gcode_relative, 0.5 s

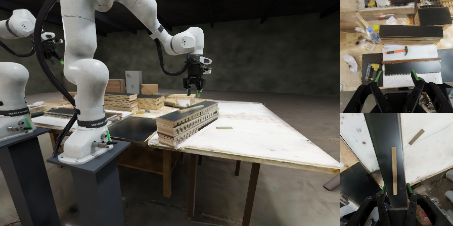R 357 -676 220, 0 0 -100, -43 -90 0, 64. L 347 332 403, 48 -2 -88, -2 -100 1, 91. Camera -503 -818 355, 91 30 -27, 31 -95 0

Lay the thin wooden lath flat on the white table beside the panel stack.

T1 G91 G1 X-28.4 Y22.7 Z-37.8 A-0.1 B0.1 C-0.8 S59.1
